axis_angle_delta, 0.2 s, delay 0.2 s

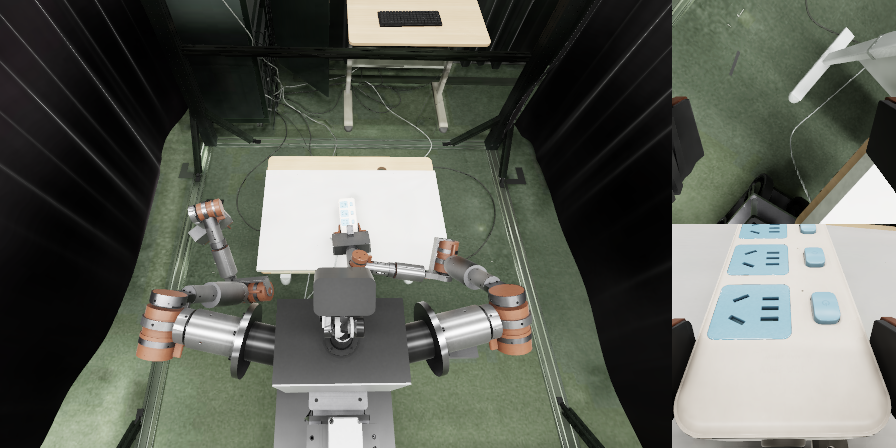R 481 -65 60, 88 1 -47, 5 -100 6, 71. L 449 449 94, 25 0 -97, 64 -75 16, 72. Camera -187 30 1360, 47 -3 -88, -2 -100 2

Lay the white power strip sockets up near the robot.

right position: -0.4 -0.7 -0.7; rotation: 0.63 0.56 -0.53 4.3; gripper: 5.0
left position: 0.0 0.2 0.1; rotation: -0.14 0.67 0.73 0.1; gripper: 7.1
